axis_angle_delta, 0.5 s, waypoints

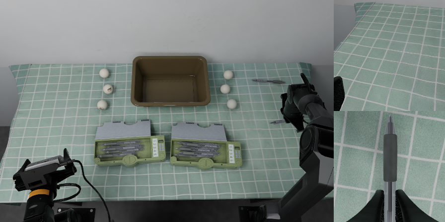R 348 -461 57, 4 -27 -96, -98 -18 1, 10. L 178 348 182, 86 29 -43, 30 -95 -5, 99. Camera 4 12 871, 42 -2 -91, -2 -100 1

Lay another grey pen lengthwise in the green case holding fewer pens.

right position: 0.1 -0.1 2.4; rotation: -0.75 0.05 -0.66 0.5; gripper: 0.3
left position: 0.0 0.0 0.0; gripper: 10.0
